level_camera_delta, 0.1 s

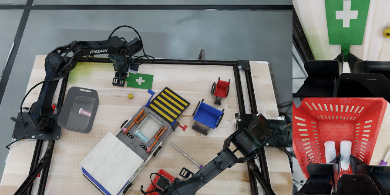R 111 990 49, 7 99 10, 55 -12 83, 20. L -124 992 577, 0 100 0, -14 0 -99, 9. Camera 1013, -1 91 42, 100 1 0

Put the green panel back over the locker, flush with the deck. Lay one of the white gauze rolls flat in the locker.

R500499500500500500480 L499495500500500500491
